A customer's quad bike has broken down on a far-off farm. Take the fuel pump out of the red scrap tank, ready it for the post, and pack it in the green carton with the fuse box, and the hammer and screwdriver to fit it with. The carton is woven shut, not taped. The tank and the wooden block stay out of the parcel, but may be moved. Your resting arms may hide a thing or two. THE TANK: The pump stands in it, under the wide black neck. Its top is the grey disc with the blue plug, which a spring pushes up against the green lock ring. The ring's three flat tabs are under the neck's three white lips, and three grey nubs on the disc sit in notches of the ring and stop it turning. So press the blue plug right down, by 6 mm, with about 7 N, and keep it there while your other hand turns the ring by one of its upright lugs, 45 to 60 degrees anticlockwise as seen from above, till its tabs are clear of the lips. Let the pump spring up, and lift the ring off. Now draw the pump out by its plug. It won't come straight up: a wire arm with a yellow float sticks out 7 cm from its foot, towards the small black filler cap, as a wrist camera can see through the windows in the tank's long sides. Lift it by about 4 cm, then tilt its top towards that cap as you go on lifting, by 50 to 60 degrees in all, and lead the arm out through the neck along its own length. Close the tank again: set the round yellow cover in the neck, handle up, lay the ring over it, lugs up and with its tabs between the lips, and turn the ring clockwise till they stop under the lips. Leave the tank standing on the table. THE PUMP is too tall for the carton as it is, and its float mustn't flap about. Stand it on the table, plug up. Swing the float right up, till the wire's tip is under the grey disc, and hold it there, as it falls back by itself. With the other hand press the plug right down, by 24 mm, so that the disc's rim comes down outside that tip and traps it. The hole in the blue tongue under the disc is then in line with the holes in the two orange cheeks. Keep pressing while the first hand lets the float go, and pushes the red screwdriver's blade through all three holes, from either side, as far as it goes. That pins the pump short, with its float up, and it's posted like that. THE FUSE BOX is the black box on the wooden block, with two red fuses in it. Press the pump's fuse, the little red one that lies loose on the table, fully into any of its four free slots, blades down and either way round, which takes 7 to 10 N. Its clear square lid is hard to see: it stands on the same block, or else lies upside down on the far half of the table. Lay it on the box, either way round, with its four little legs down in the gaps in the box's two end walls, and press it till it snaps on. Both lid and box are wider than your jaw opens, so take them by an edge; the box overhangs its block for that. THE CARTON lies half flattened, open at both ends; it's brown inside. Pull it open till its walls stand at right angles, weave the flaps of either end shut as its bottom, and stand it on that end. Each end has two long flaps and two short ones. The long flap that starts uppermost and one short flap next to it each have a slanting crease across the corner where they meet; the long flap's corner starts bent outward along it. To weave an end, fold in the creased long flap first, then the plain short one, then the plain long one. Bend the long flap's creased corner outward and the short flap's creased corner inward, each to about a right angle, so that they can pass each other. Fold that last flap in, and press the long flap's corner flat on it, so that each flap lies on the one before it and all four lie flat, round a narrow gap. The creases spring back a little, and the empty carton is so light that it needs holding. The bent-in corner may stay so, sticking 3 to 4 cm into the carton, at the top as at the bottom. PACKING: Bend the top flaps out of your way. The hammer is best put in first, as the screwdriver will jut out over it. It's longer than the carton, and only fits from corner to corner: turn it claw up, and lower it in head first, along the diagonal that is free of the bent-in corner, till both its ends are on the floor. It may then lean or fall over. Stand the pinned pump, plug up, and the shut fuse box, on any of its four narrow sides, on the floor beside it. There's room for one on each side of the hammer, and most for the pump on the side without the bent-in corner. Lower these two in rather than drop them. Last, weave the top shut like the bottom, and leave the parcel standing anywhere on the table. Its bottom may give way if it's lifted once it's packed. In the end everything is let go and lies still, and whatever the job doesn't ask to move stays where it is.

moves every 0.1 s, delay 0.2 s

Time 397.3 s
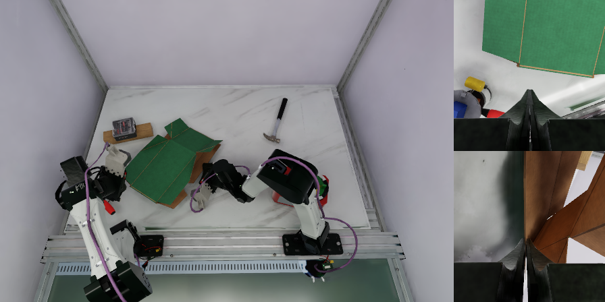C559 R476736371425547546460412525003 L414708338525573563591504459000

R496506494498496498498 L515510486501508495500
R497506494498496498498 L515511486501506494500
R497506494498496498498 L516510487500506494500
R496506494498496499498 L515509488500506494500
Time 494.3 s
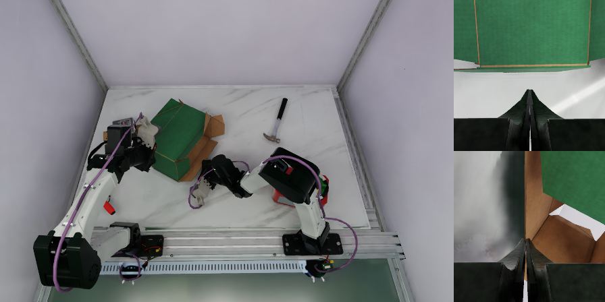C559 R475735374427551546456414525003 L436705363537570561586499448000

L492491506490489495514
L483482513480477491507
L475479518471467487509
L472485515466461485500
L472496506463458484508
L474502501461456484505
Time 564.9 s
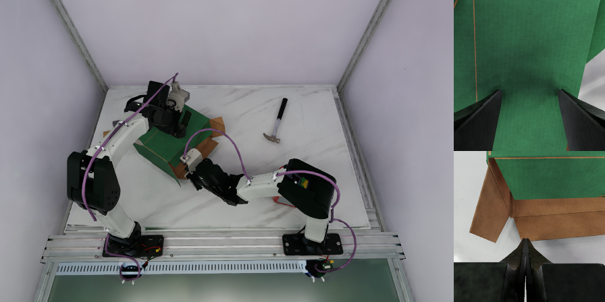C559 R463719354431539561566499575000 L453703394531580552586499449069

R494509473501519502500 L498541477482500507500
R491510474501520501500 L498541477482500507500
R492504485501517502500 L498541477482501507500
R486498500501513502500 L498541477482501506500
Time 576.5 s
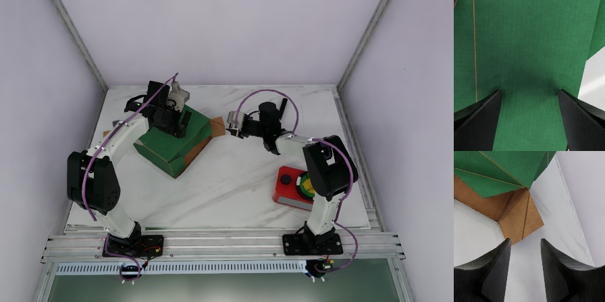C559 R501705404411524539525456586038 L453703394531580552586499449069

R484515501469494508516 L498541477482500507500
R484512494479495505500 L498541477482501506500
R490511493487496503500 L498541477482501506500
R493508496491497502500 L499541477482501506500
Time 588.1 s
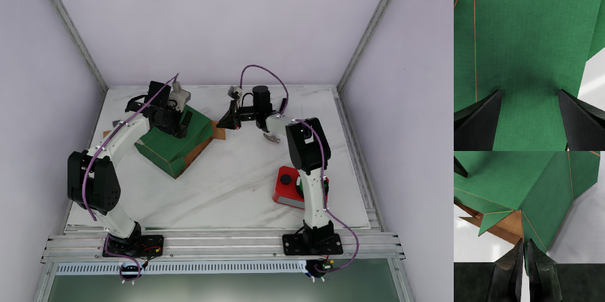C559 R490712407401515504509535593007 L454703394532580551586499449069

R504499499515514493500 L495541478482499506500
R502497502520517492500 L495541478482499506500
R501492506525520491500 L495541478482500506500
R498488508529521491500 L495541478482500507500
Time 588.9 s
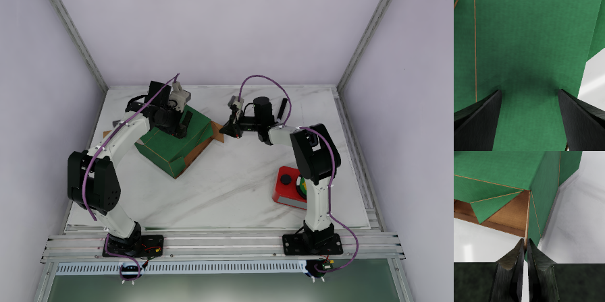C559 R493715402407525526531516594005 L454703394532580551586499449069

R499487511533520492500 L495541478482500507500
R499487510533520492500 L495541478482500507500
R499487509533519492500 L495541478482499507500
R499488508533519493500 L495541478482500506500
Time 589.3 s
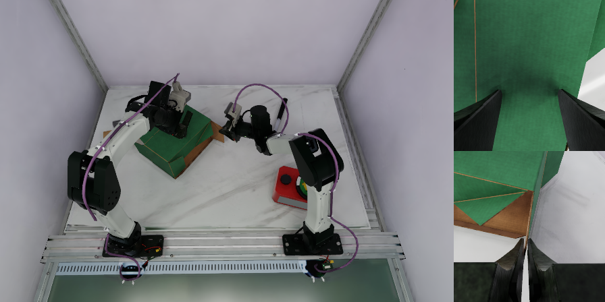C559 R492715402413524543543493590006 L454703394532580551586499449069

R499488506532519494500 L495541478482500506500
R499488505532518495500 L495541477482500506500
R499489505532518496500 L495541478482500507500
R499489505532518496500 L495541478482500507500
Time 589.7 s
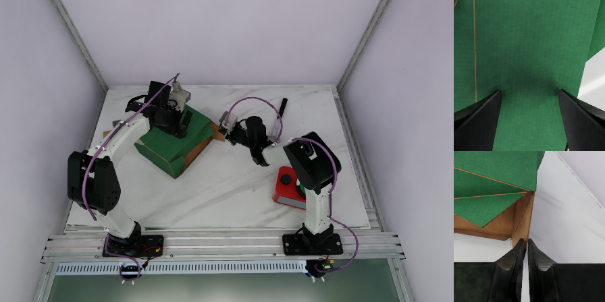C559 R492715403422518559553470579007 L454703394531580552586499449069

R501490504532518497500 L495541477482500507500
R504490502525515497500 L496541477482500506500
R506490501518512498500 L496541477482500506500
R507490501512509499500 L496541477482500506500
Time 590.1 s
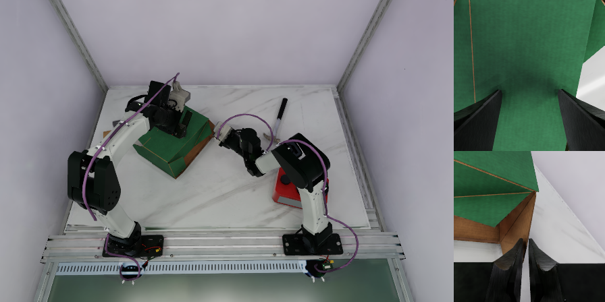C559 R490715404429505570560451564008 L454703394531580552586500449068

R507490501509507499500 L496541477482500506500
R507490501509507500500 L496541477482500506500
R507490501508506500500 L496541477482500506500
R507490500508506500500 L496541477482500506500
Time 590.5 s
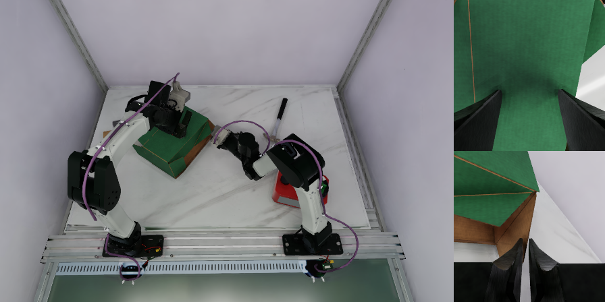C559 R489715404431502573561446559009 L454703394531580552586500450068

R507490500508506500500 L496541477482500506500
R507490501508506500500 L496541477482500506500
R507490501508506500500 L496541477482500506500
R507490501508506500500 L496541477482500506500
R507490501508506500500 L496541477482500506500
R507490501508506500500 L496541477482500506500
R506490500508506500500 L496541477482500506500
R505490501506505501500 L496541477483500506500
R504490502505504502500 L496541477483500506500
R504490503504503502500 L496541478483500506500
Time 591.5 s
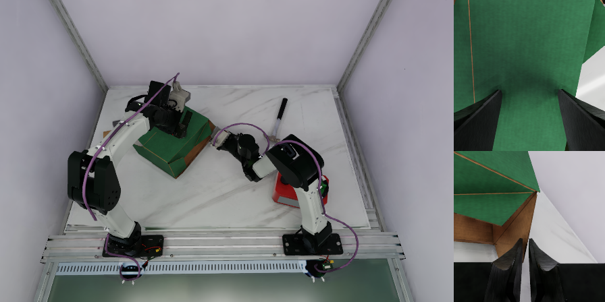C559 R490715403433501574561443556009 L454703394531580551586499449068

R504490503504503502500 L496540478483500506500
R504490503504503502500 L496541478483500506500
R504490503503503503500 L496541478483500506500
R504490503503503503500 L496541478483500506500
R504490503503503503500 L496541478483500506500
R504490503503503503500 L496540478483500506500
R504490503503503503500 L496541478483500506500
R504491503503502503500 L496541478483500506500
R504491503503502502500 L496541478483500506500
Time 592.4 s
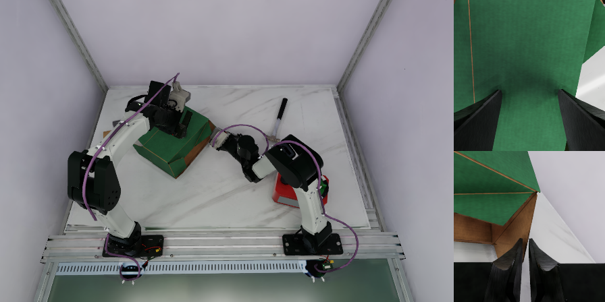C559 R490715403433500575561443555009 L454703394531580551586499449068

R503491503503502502500 L496541478483500506500
R502491502503502502500 L496541478483500506500
R502492503502502502500 L496541478483500506500
R502492503502501502500 L496541478483500506500
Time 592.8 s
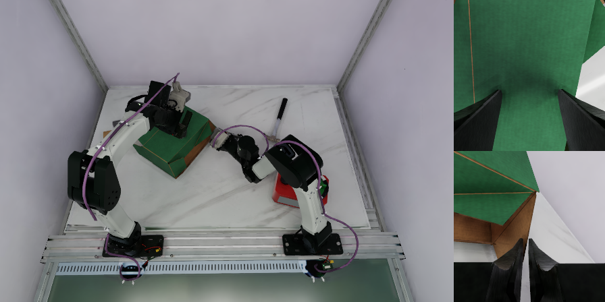C559 R490715403434500575561442554008 L454703394531580551586499449068

R501494502 L496541478483500506500
R500495502 L496541478483500506500
R500495501 L496541478483500506500
R499496501 L496541478483500506500
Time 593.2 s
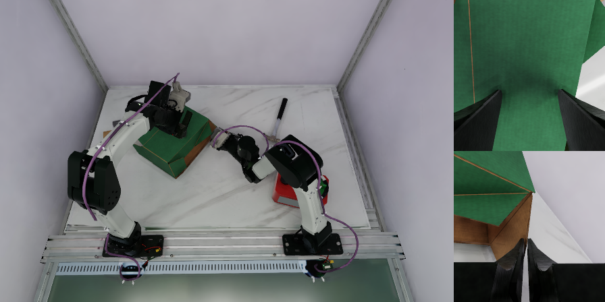C559 R491714403435498576562442552006 L454703394531580551586499449068

R499498500500500501500 L496541478483500506500
R499499500499499501507 L496541478483500506500
R499500500499499500507 L496541478483500506500
R499502499498499500509 L496541478483500506500
R498506498497498499500 L496541478483500506500
R502506494497498500500 L496541478483500506500
R506506489497498500500 L496541478483500506500
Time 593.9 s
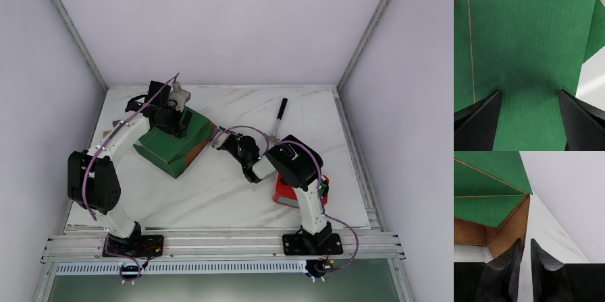C559 R491714403435497576562441551014 L454703394531580551586499449068

R510506485497498500500 L496541478483500506500
R511502484497498500500 L496541478483500506500
R510491486 L496541478483500506500
R508483487500499503500 L496541478483500506500
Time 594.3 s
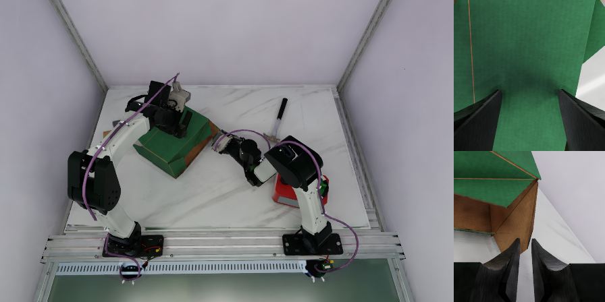C559 R493718400435501576561441553016 L454703394531580551586499449068

R506477490501499504500 L496541478483500506500
R507474489501499504500 L495541478483500506500
R509475488500498503500 L496541478483500506500
R506480490500498502500 L496541478483500506500
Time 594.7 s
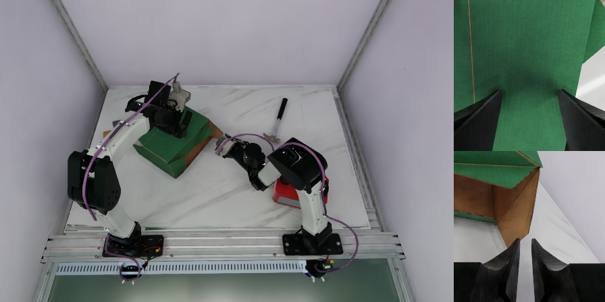C559 R497717396435501576561441553016 L454703394531580551586499449068

R502485494 L495541478483500506500
R499493497 L495541478483500506500
R499499498497498501500 L495541478483500506500
R499499498497498501500 L495541478483500506500
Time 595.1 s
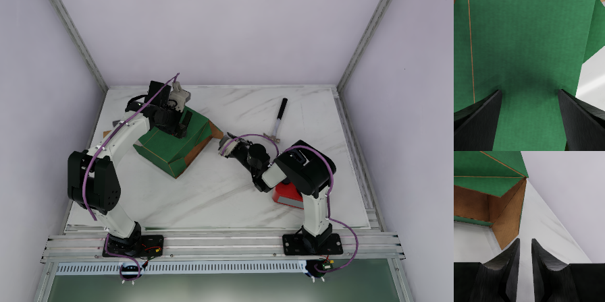C559 R499712394435498576562440551016 L454703394531580551586499449068

R499499498497498501500 L495541478483500506500
R498499497497498501500 L495541478483500507500
R498499497497498501500 L495541478483500507500
R498499497497498501500 L495541478483500506500
R499499498497498501500 L496541478483500506500
R499499498497498501500 L496541478483500506500
R499499498497498501500 L496541478483500506500
R498499497497498501500 L496541478483500506500
R498499497497498501500 L496541478483500506500
R498498497497498501500 L496541478483500506500
R498498498497498501500 L496541478483500506500
R498498498497498501500 L496541478483500506500
R498498498497498501500 L496541478483500506500
R498498498497498501500 L495541478483500506500
R498498498497498501500 L496541478483500506500
R498498498498498501500 L496541478483500506500
R498499498 L495541478483500506500
R498502499 L496541478483500506500
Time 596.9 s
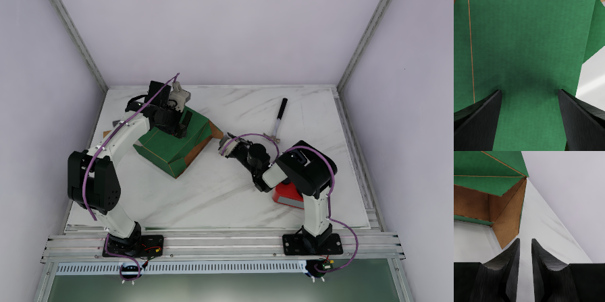C559 R499711394435499576562441552016 L454703394531580551586499449068

R498503499 L496541478483500506500
R499502499 L495541478483500506500
R499502499 L495541478483500506500
R496498502507495489500 L495541478483500506500
R494495504516491477500 L495541478483500506500
R492491507524487467494 L495541478483500507500
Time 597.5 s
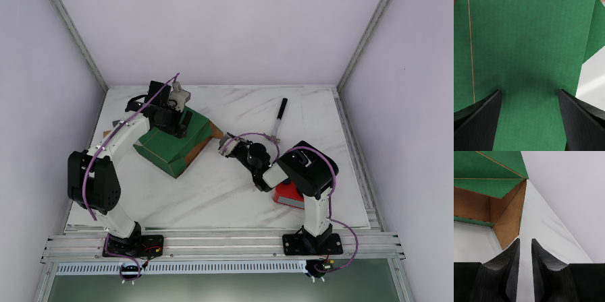C559 R498711394434499575561441553016 L454703394531580551586499449068

R490485510530484461494 L495541478483500507500
R487481512533482459493 L495541478483500506500
R485479511535481458500 L496541478483500506500
R484481510535481457500 L496541478483500506500
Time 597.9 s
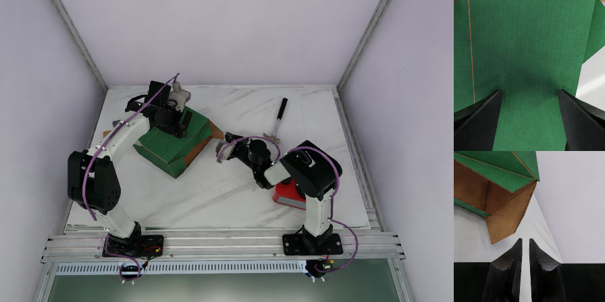C559 R498711395427506568536419546009 L454703394531580551586499449068

R484485510534481456500 L496540478483500506500
R479490514527485465495 L496541478483500506500
R475493517520488474495 L496541478483500506500
R479497513512492484500 L496541478483500506500
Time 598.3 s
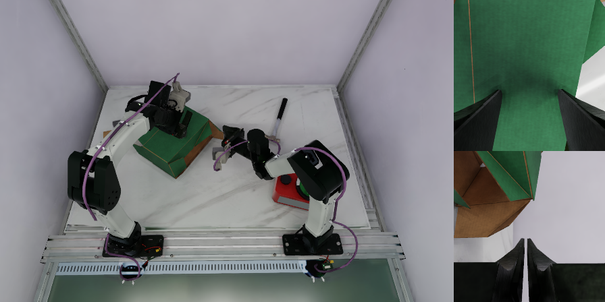C559 R495705398421516559496402521003 L454703394531580551586499449068

R485504508506494490500 L496541478483500506500
R491514504502496493500 L495541478483500506500
R493516503500497494500 L496541478483500506500
R492513503500497496500 L496541478483500506500
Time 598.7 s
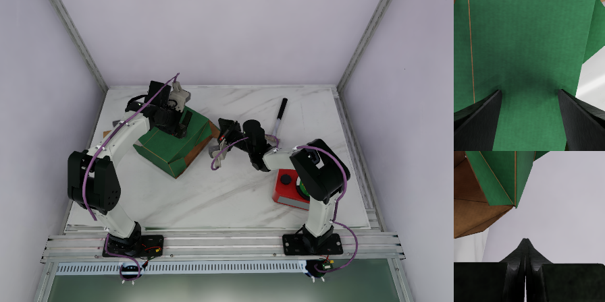C559 R492700401420519557481402506000 L454703394531580551586499449068

R493511503500498497500 L495541478483500506500
R493509504500498498500 L495541478483500506500
R493509504 L496541478483500506500
R493509504 L496541478483500506500
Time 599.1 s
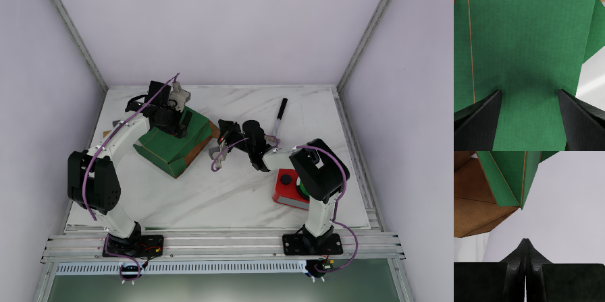C559 R492702401420521556479402506000 L454703394531580551586499449068

R493509504 L495541478483500506500
R493509504 L495541478483500506500
R493509504 L495541478483500506500
R494508503 L495541478483500507500
R495502502 L495541478483500507500
R497497501 L495541478483500506500
R497495500 L496541478483500506500
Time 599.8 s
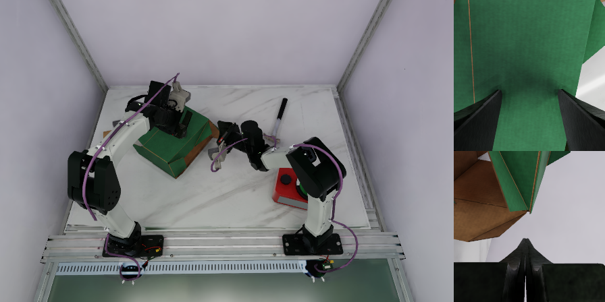C559 R491705402420523555477403507000 L454703394531580551586499449068

R498496500 L496541478483500506500
R498497500 L496541478483500506500
R498497500 L496541478483500506500
R498497500 L496541478483500506500
R498497500 L496541478483500506500
R498497500 L496541478483500506500
R498497500 L496541478483500506500
R498497500 L496541478483500506500
R499498500 L496541478483500506500
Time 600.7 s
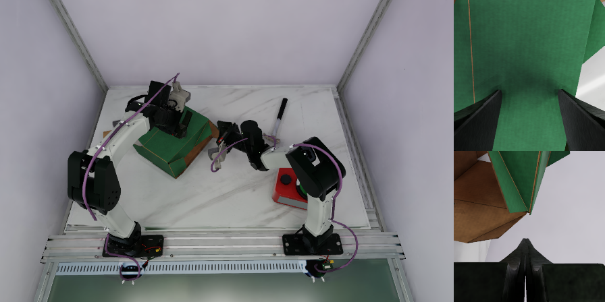C559 R490705402420523555477403506000 L454703394531580551586499449068

L496541478483500506500
L496541478483500506500
L496541478483500506500
R500506498 L495541478483500506500
R500511497 L496541478483500506500
R499516495 L496541478483500506500
R499520494 L496541478483500506500
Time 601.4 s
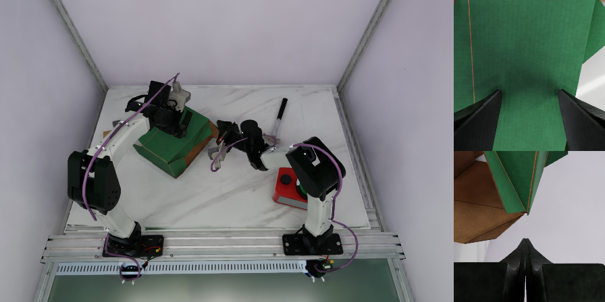C559 R490704402419522555477403506000 L454703394531580551586499449068

R498521492 L495541478483500506500
R499521491 L495541478483500506500
R498522491 L495541478483500506500
R498522492 L495541478483500506500
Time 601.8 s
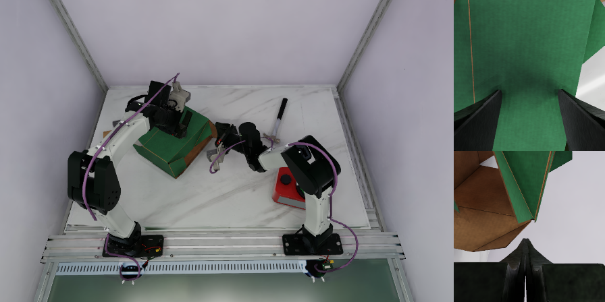C559 R488708402419522554478403505000 L454703394531580551586499449068

R499525494498502499500 L495541478483500506500
R500528496497503498500 L495541478483500507500
R503526498497503497500 L495541478483500507500
R505521499496504497500 L495541478483500506500
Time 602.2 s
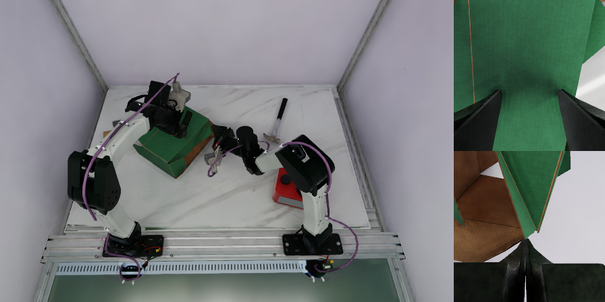C559 R485710400417519553479402502000 L454703394531580551586499449068

R506515498497504498500 L496541478483500506500
R506511498498504499500 L496541478483500506500
R513505496498503499500 L496541478483500506500
R520499494498503499500 L496541478483500506500
